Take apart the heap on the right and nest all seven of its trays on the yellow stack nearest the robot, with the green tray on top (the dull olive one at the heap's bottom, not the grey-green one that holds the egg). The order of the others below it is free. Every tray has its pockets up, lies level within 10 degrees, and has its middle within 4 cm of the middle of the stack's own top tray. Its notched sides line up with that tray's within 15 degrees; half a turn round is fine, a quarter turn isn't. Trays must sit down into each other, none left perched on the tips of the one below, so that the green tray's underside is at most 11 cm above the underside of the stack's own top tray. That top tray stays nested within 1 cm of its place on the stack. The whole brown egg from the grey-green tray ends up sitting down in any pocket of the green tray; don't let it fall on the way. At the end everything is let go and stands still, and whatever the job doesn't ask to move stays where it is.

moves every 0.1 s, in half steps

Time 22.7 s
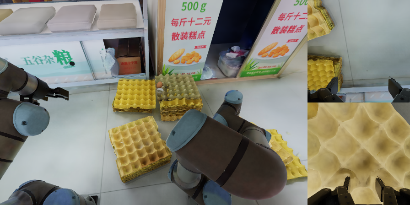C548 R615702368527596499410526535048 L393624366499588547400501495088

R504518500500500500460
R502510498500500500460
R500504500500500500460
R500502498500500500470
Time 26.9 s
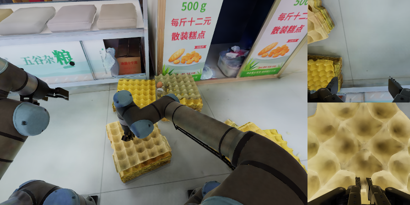C548 R472686349500600501462501408013 L393624366499588547400501495088

R500548500
R500546500
R502540500
R502524500500500500535
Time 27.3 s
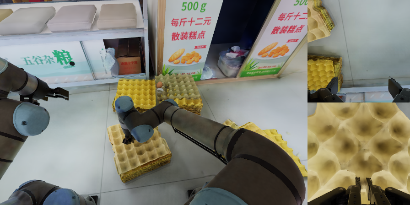C548 R472693349500600501462501408013 L393624366499588547400501495088

R500512498500500500535
R500502498500498500535
R500502498500500500524
R500502500500500500512
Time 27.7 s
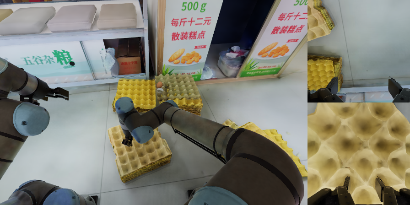C548 R472694349500600501462501407048 L393624366499588547400501495088

hold
hold
hold
R500486500
R500472500
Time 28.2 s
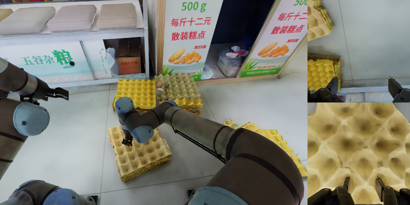C548 R472693349500600501462501408048 L393624366499588547400501495088

R516436502
R532414505
R583418516500506500500
R620442524502512500500
